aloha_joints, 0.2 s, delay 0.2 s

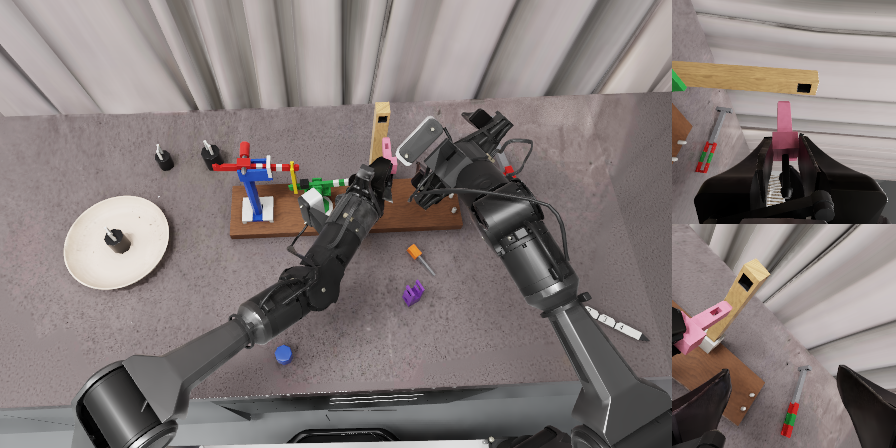R joints 27 85 -92 -23 48 -18, 422 -164 274, 83 7 -55, 45 -66 60, 90. L joints -48 99 -75 -48 -25 -49, 401 -77 235, 85 -53 -6, 8 1 100, 21. Camera 2 9 852, 45 -1 -89, -3 -100 0
[-0.843, 1.722, -1.303, -0.835, -0.437, -0.855, 0.21, 0.474, 1.478, -1.603, -0.396, 0.838, -0.318, 0.90]

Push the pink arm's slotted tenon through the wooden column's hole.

[-0.831, 1.741, -1.329, -0.753, -0.503, -0.861, 0.00, 0.474, 1.478, -1.603, -0.396, 0.838, -0.318, 0.90]
